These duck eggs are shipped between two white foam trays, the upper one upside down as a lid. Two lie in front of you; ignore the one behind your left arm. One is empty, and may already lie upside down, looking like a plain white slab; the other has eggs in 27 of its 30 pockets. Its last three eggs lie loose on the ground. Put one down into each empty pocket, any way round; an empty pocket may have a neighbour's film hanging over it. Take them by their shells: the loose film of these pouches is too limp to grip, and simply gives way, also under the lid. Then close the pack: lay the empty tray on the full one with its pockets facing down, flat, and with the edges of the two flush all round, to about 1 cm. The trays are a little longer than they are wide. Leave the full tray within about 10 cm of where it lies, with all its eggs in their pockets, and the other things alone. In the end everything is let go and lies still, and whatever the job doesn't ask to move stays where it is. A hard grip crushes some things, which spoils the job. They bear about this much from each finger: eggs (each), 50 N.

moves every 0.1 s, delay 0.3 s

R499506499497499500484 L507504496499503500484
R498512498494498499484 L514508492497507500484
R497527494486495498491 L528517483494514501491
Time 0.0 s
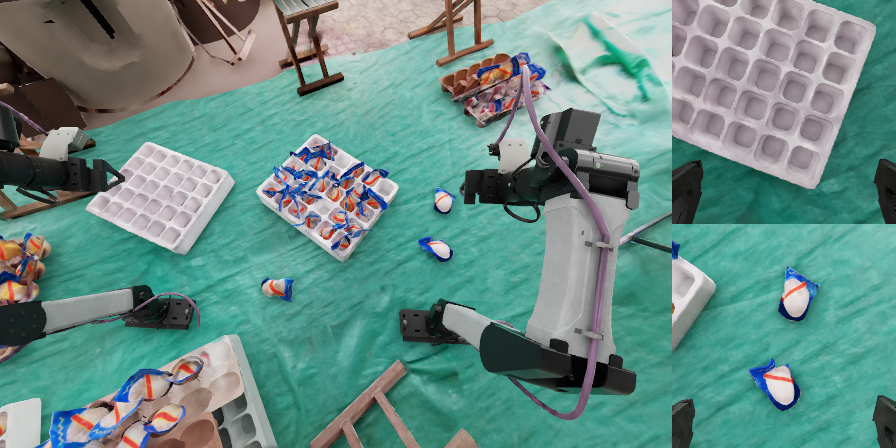C567 R582624322503590544600499495090 L359623331502589546600499497090

R496539491479492496500 L540521475493520502500
R496550487473489495500 L548525468492525503500
R497554484470488494500 L550527465491526504500
R498554482469486493500 L549529465490526505500
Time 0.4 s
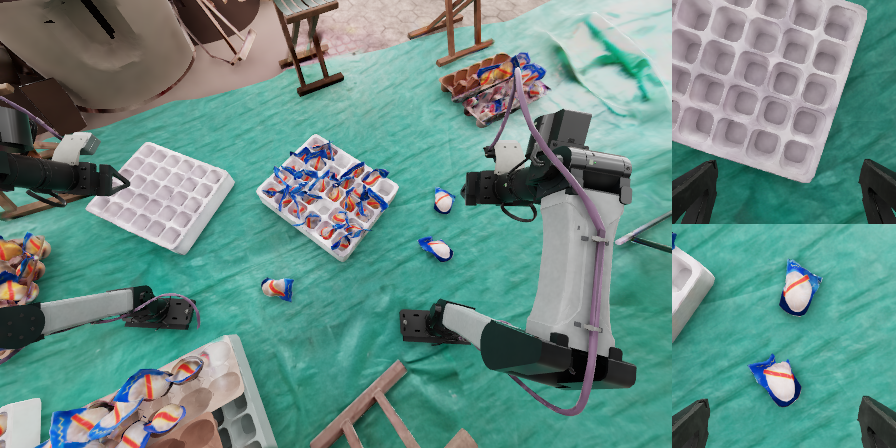C567 R581628322502592539600499497075 L364627329506591541599498489074

R498553481469485493500 L548530465490526506500
R499552480469484492500 L547530465491525507500
R499551480469483492500 L546529466492525508500
R499547480470483493500 L546529467493524508500
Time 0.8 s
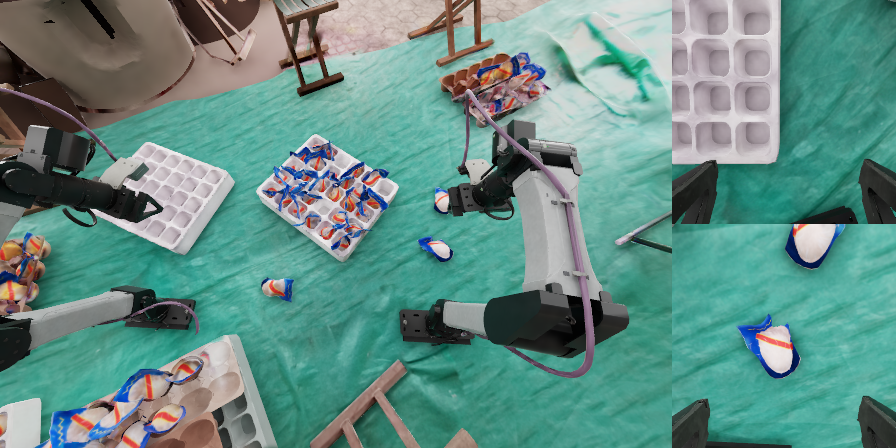C567 R580645319503599510599496510075 L383637318515595528591498459074

R500544481472483493500 L546529471493523508500
R501537483475484494500 L547532472493522509500
R502532484477485495500 L548532473494522510500
R502525487481487496500 L549532472496523510500
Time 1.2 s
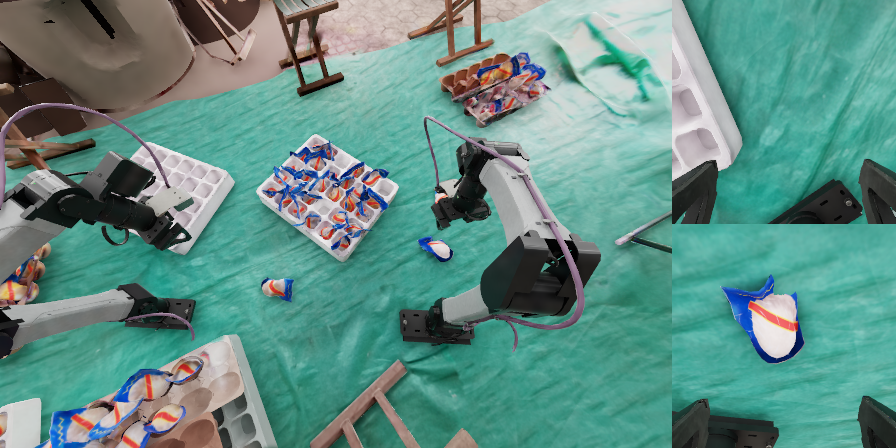C567 R578663315510598481596495526075 L400646306514598513572498431074

R502521488483489496500 L549531473496523510500
R501514489486491497500 L549531473497523510500
R501509490488493497500 L550529474498524510500
R501504490491495498500 L551524476500524508500
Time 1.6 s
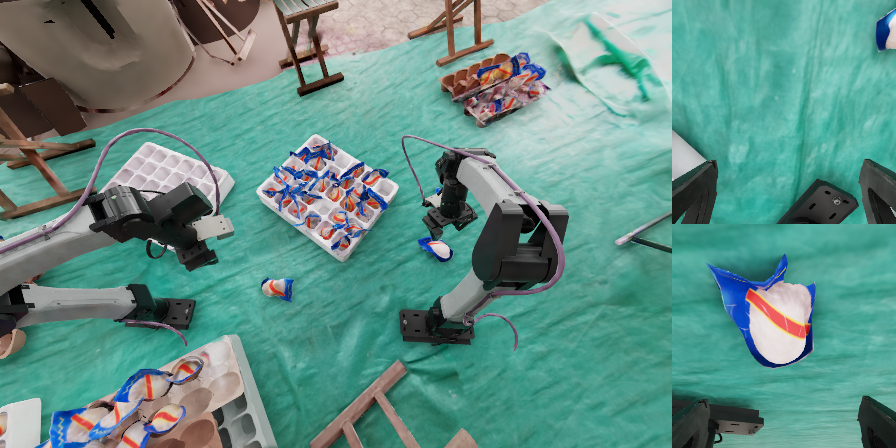C567 R578674312517592464592498539075 L416657295505600501548498412074

R501500490493496499500 L549521478500524508500
R501498490494497499500 L542519481501522507500
R501498490494497499500 L536517483501520507500
R501498490494497499500 L527514486501517507500
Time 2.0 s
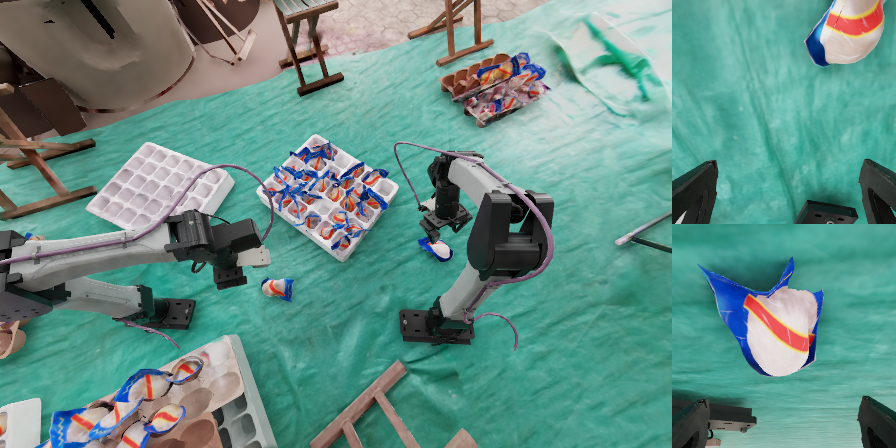C567 R578677312521589459590499543075 L431667286495600497525498403074

R501498490494497500500 L522511489501515506500
R500498491494498500500 L514507492501512506500
R500497492495498500500 L507504495501509506500
R500498493496499500500 L501501497501506505500
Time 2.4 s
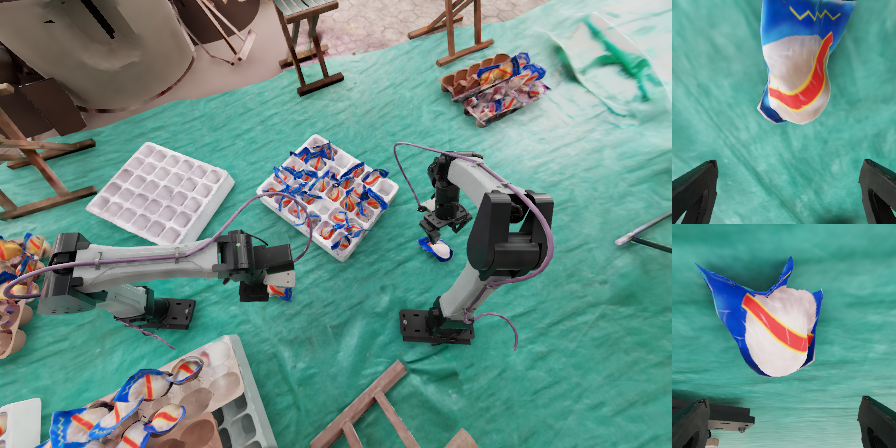C567 R579678312522589459590498544075 L446675279488599498502498400074

R500499496 L497499499501503505500
R500499497 L495499500501502505500
L495499501501502504500
L495499500501502504500
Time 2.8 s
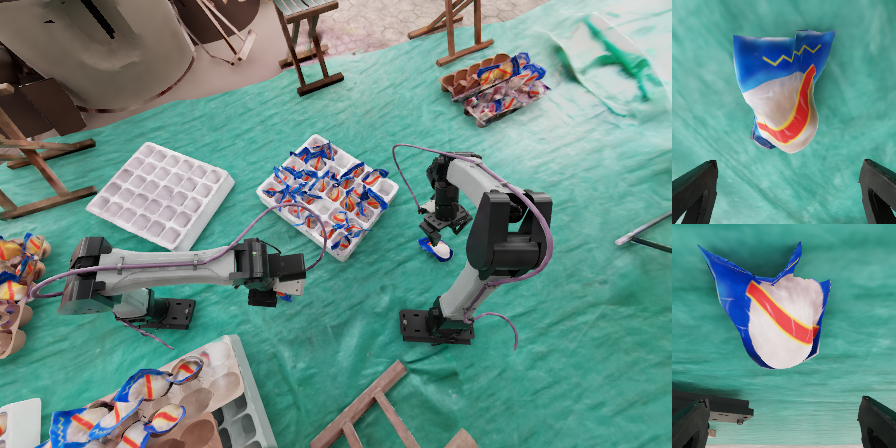C567 R579677310523587456589500546075 L450677277486599500494499400074

L495499500501502504500
L496499500500501503500
L497500500
L498500500
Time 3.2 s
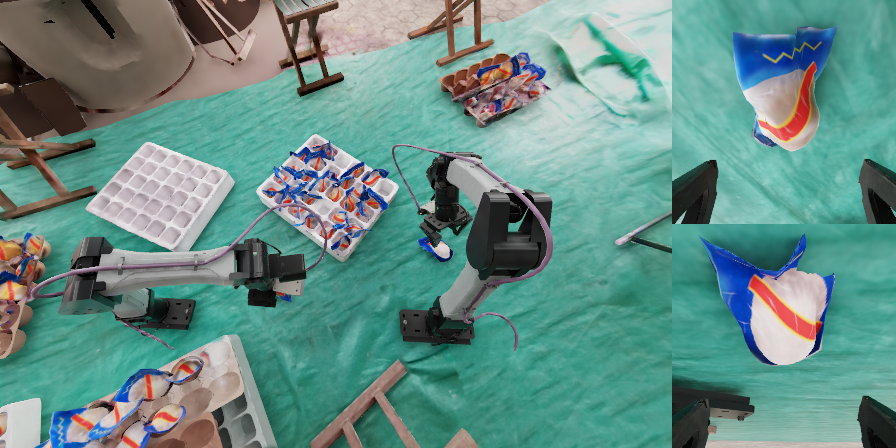C567 R579677309523586455589500546075 L450677277485599500493499400074

hold
hold
hold
hold
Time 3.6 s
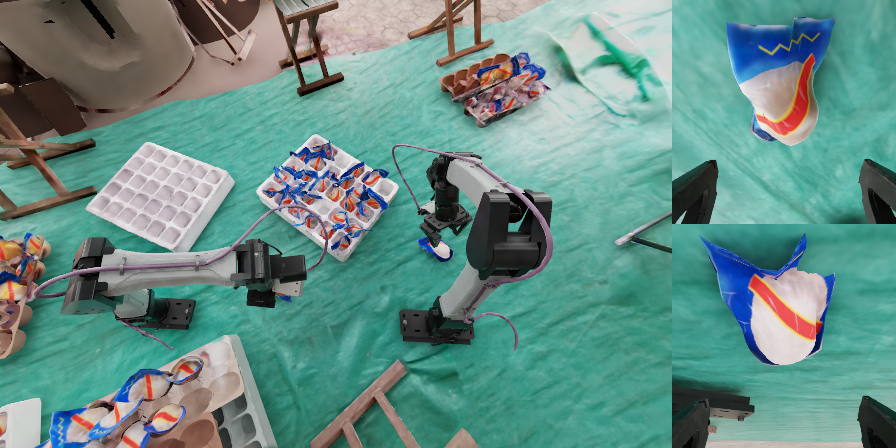C567 R579677309523586455589501546075 L449677277482598501492499400074

R502508499 L500508501500499500500
R504515496 L499515501500498500500
R506527494 L497529501500496500500
R508536495502499500500 L494541501500494500500
R508537498503498500500 L494543501500493500500
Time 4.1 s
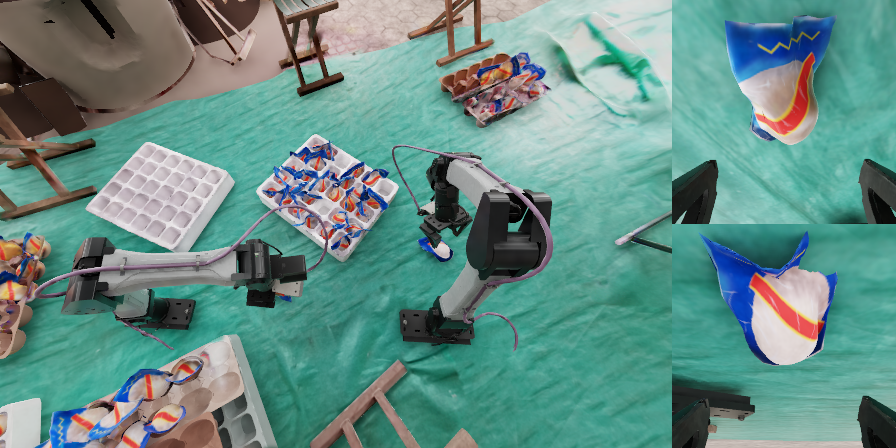C567 R579678308523586454589501546075 L449677277482598501492499400074

R508535502504498499500 L498538501500493498500
R506526506505498499500 L502527502501493497500
R506519508506499499500 L503520502500494496500
R505512508505499500500 L502513502500495497500
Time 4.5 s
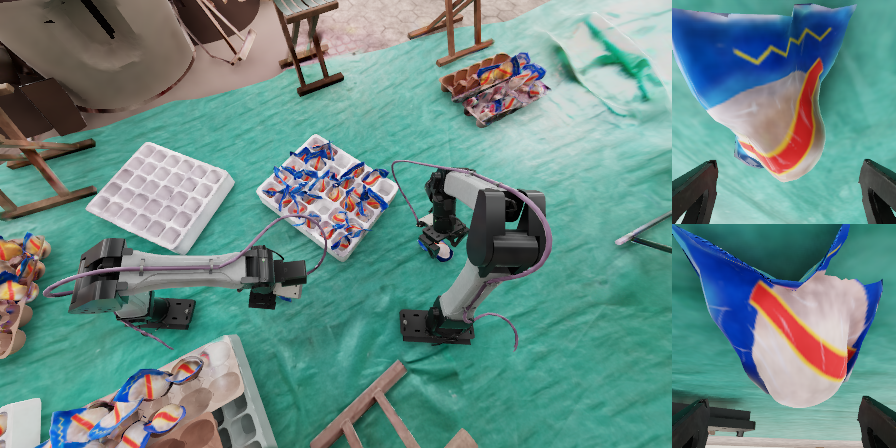C567 R580687303523584451588503547075 L446688276479598500494499400074

R504507508504500500500 L500509501500496498500
R503504507503500500500 L499506501500496499500
R502503505 L497505500499497500500
R502503505 L496505500499497500500
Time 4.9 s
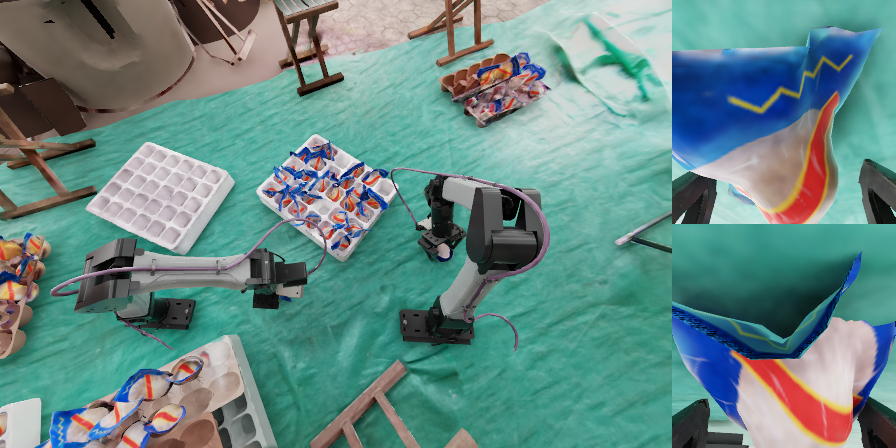C567 R581692303524585453588502548075 L447692277482598500496500400074

R502503505 L496505500499497501500
R502502504 L496504500
R501501503 L499502500
R501500502
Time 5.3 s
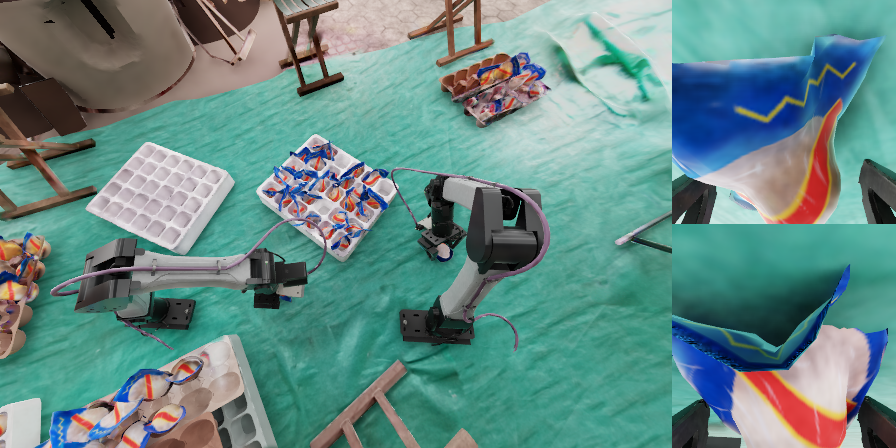C567 R581693303523586454588502548075 L447693277482598500497500400074

hold
R500499501501500500495 L499501499500500500495
R500499501500500500495 L499501499500500500495
R500499501500500500492 L500500499500500500492
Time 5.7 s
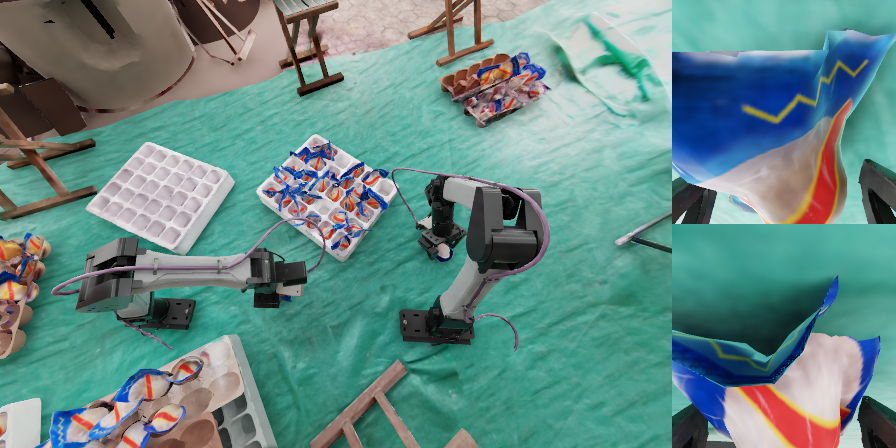C567 R581693304523586455588501548075 L446694277482598500499500400074

R500499501500500500492 L501499500500500500492
R500499500500500500492 L501499500500500499492
R500499501500500500492 L501499500500500499492
R500499501500500500492 L501499500500500499492
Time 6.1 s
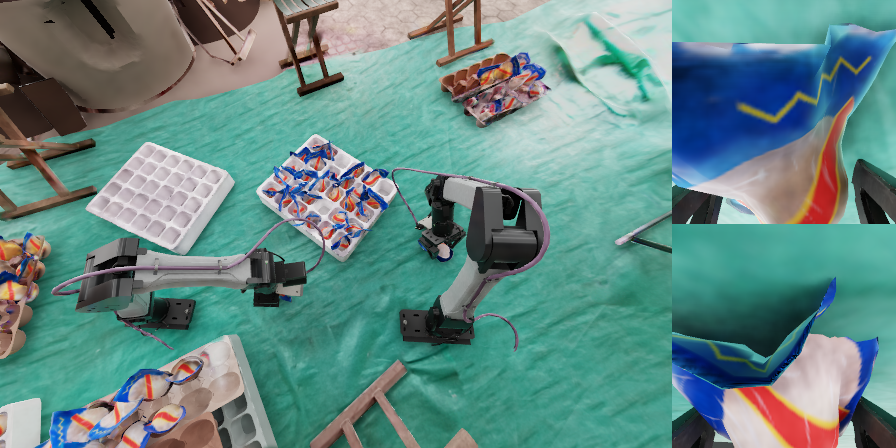C567 R581693304524586455588501548066 L446694277481598500500500400065

R500499500500500500492 L501499500500500500492
R500499500500500500492 L500499500500500500492
R500499500500500500492 L500499500500500500492
R500499500500500500492 L500499500500500500492
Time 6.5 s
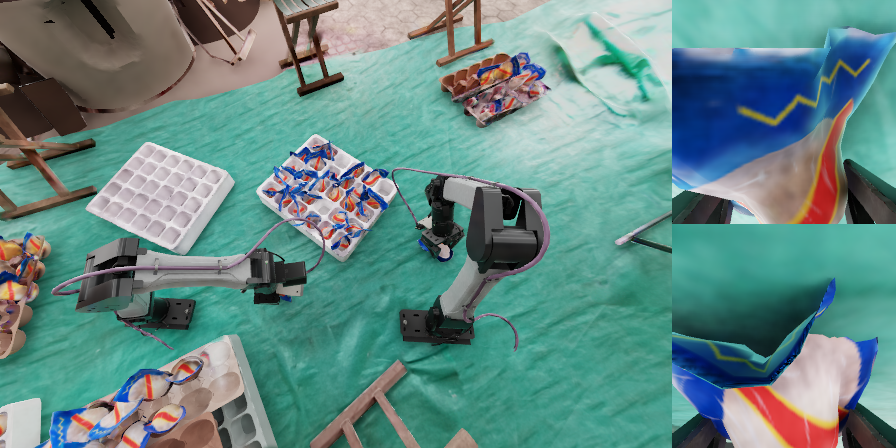C567 R581693304524586455588501548055 L446694277482598500500500400053

R500499500500500500492 L500499500500500500492
R500499500500500500492 L500499500500500500495
R500500500500500500492 L500499500500500500495
R500500500500500500495 L500499500500500500506
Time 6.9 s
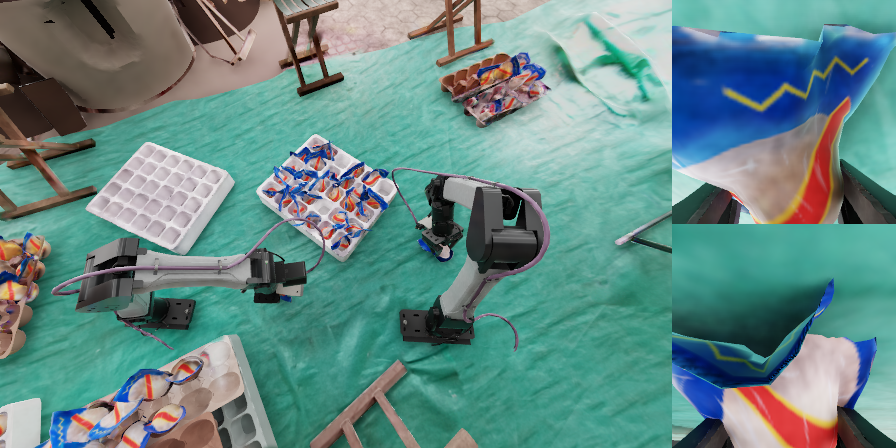C567 R581693304524586455588501548043 L446694277482598500500500400046

R500500500500500500495
R500500500500500500506
hold
hold
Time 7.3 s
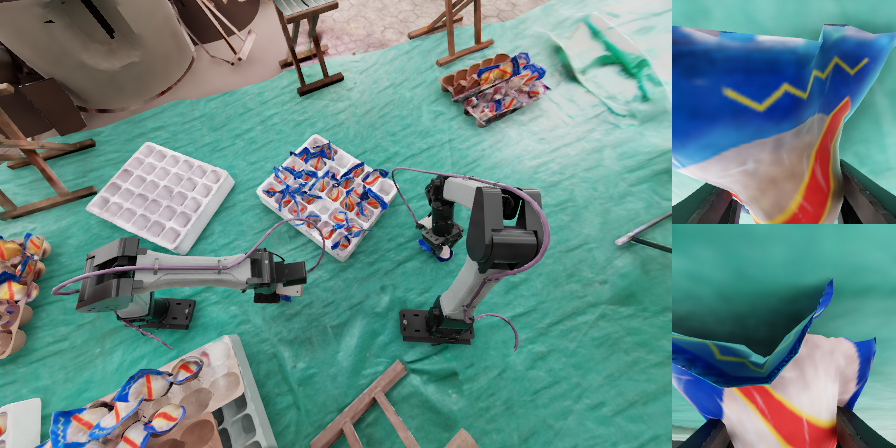C567 R581693304524586455588501548042 L446694277482598500500500400046

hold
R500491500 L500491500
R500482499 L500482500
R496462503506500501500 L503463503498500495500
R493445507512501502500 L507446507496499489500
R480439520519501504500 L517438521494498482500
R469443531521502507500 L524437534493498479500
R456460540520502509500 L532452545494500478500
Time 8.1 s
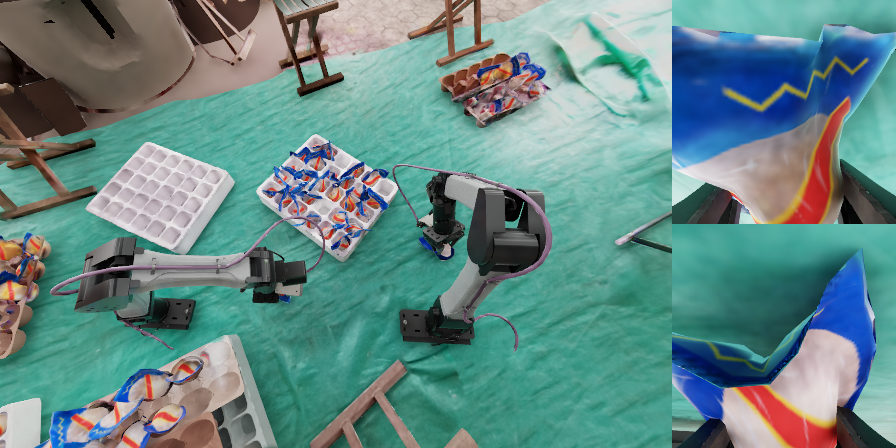C567 R581690305524586456588501548042 L445692277480598499500499400046

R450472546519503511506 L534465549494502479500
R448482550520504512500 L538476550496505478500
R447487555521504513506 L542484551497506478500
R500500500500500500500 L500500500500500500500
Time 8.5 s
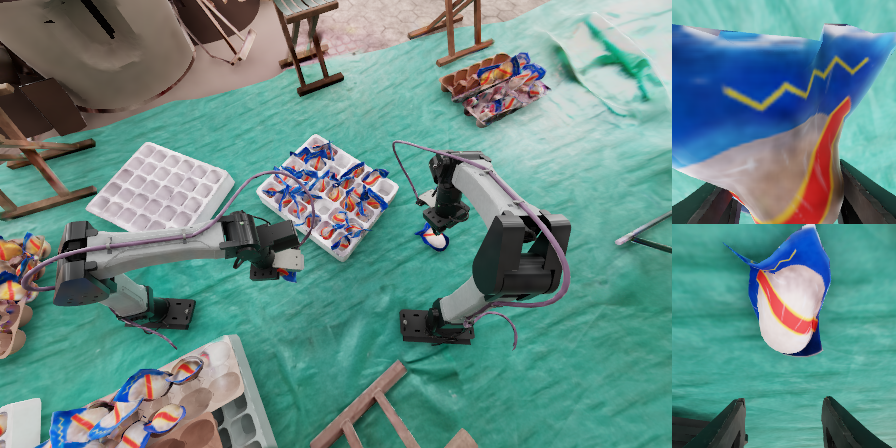C567 R574671317520596479587493549037 L453673290502600493507493401046

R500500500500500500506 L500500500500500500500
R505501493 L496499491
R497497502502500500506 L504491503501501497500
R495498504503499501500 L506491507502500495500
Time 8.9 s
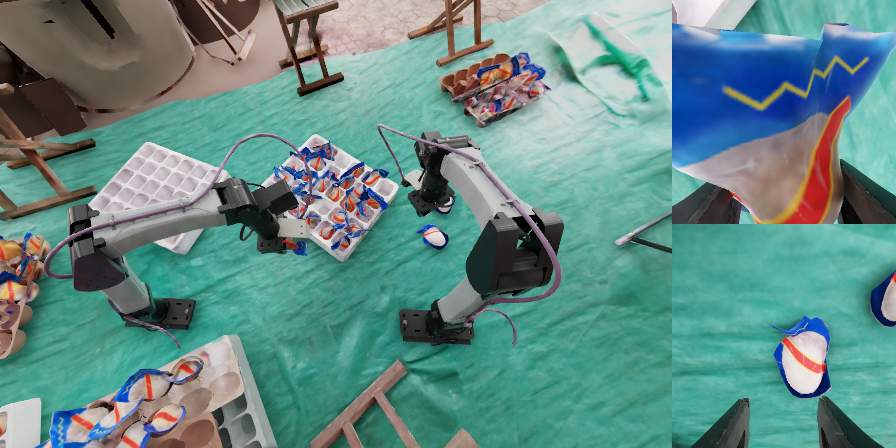C567 R564666327514599491587492548033 L459670302514599490509489401046

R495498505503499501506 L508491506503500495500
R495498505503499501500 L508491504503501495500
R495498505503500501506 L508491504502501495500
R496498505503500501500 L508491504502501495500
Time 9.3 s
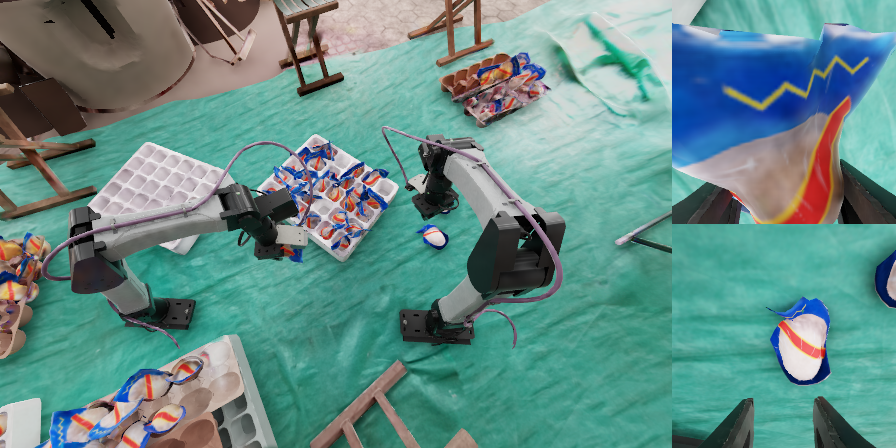C567 R566667325515598488588493548029 L457671300511599489509488401046

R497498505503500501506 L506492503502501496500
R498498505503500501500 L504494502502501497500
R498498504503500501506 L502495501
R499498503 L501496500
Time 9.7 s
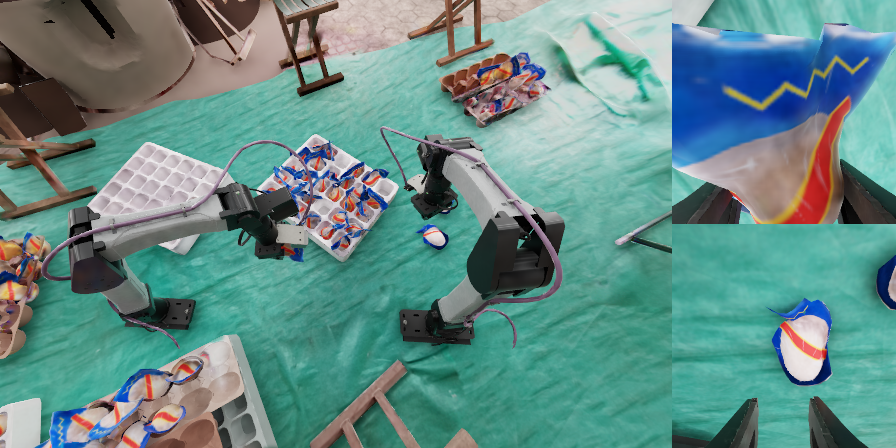C567 R565667325515598488587493548024 L458670300512599489508488401046

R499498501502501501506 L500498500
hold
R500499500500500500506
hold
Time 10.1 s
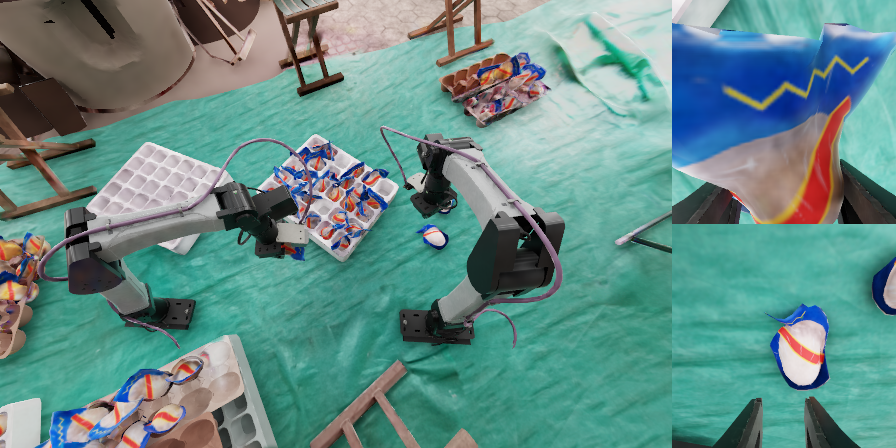C567 R565667326515598490587492548020 L459669301514599490508489401046

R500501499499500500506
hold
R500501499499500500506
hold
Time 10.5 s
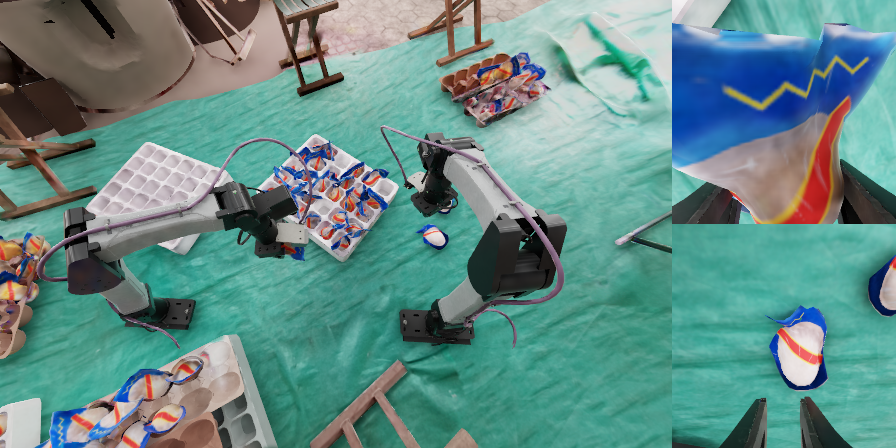C567 R565666326514599492587491548016 L459669301514599491507489401046

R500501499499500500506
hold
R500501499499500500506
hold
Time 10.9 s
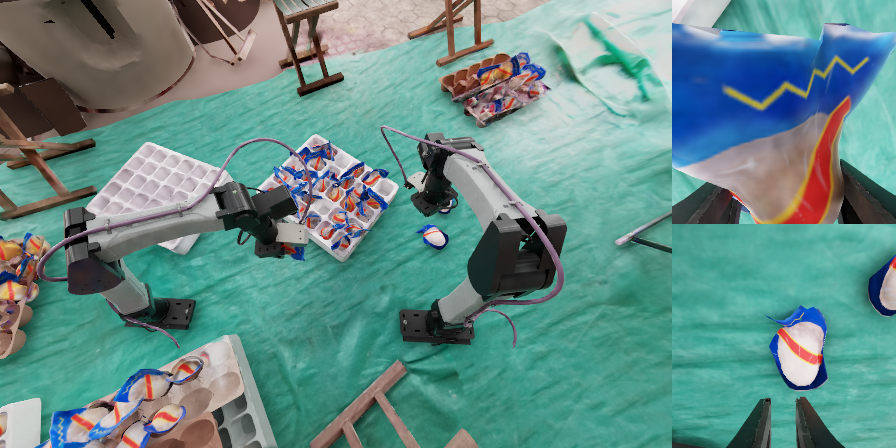C567 R565666326514599492587491548011 L459669301514599491507489401046

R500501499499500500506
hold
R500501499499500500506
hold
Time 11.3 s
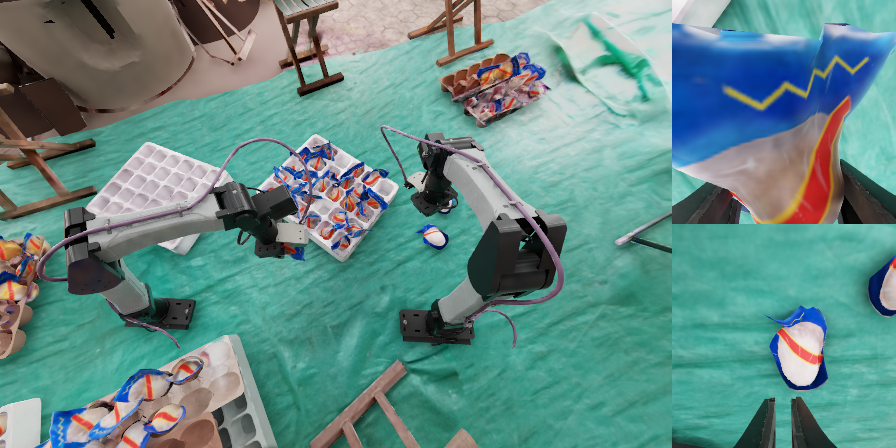C567 R565666326514599492587492548007 L459669301514599491507489401046

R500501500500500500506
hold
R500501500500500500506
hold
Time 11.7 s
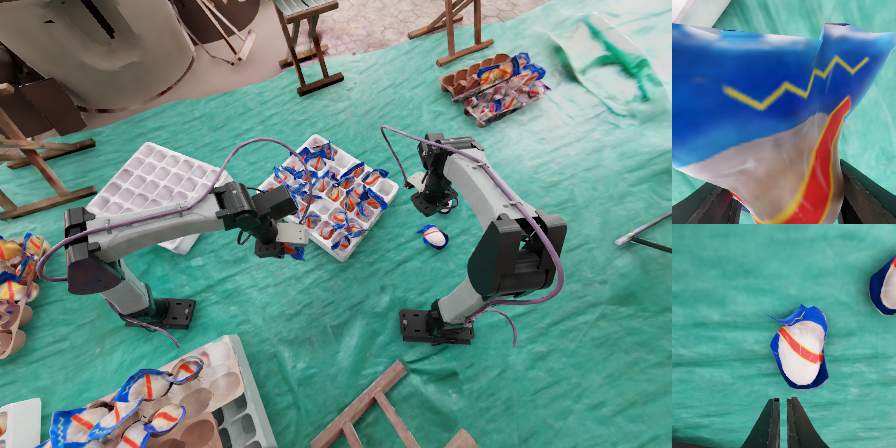C567 R565666326514599491587492548003 L459669301514599491507489401046

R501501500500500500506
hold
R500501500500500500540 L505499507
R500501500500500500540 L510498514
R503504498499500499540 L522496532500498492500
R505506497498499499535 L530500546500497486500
